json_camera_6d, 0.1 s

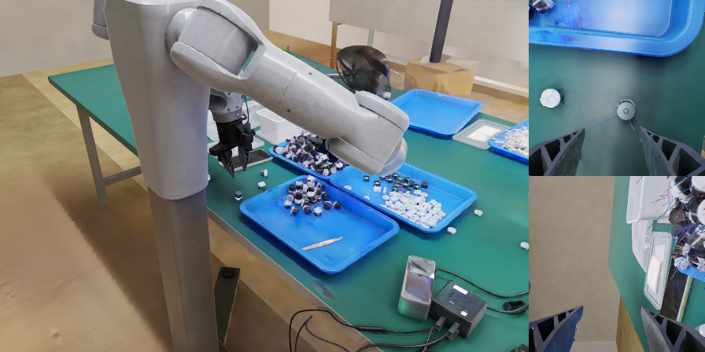R 123 -125 1168, -60 -27 75, 15 89 44, 39. L -73 -14 1141, 14 86 48, -68 44 -59, 39. Camera 651, 0 -86 -51
{"right": {"position": [0.123, -0.125, 1.168], "rotation": [0.788, -0.371, 0.491, 0.147, 0.888, 0.436], "gripper": 0.039}, "left": {"position": [-0.073, -0.014, 1.141], "rotation": [0.721, 0.244, -0.649, -0.678, 0.442, -0.587], "gripper": 0.039}}

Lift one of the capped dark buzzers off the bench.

{"right": {"position": [0.120, -0.129, 1.173], "rotation": [0.786, -0.366, 0.498, 0.126, 0.884, 0.450], "gripper": 0.038}, "left": {"position": [-0.073, -0.010, 1.139], "rotation": [0.709, 0.268, -0.652, -0.694, 0.429, -0.578], "gripper": 0.038}}
